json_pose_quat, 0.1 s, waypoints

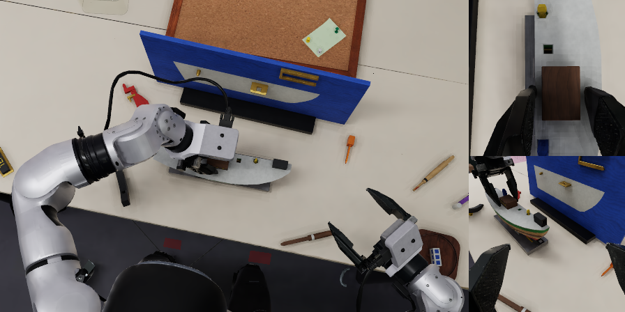R 240 -214 160, 62 76 -20, 78 -63 0, 81. L 296 22 96, 0 -50 -86, -100 -1 0, 38. Camera 82 -54 940, 26 5 -96, 20 -98 0
{"right": {"position": [0.240, -0.214, 0.160], "rotation": [0.272, -0.699, -0.332, -0.572], "gripper": 0.081}, "left": {"position": [0.296, 0.022, 0.096], "rotation": [0.183, 0.685, -0.680, 0.186], "gripper": 0.038}}

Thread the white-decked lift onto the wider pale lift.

{"right": {"rotation": [0.272, -0.699, -0.328, -0.573]}, "left": {"position": [0.296, 0.023, 0.097], "rotation": [0.178, 0.684, -0.682, 0.185]}}
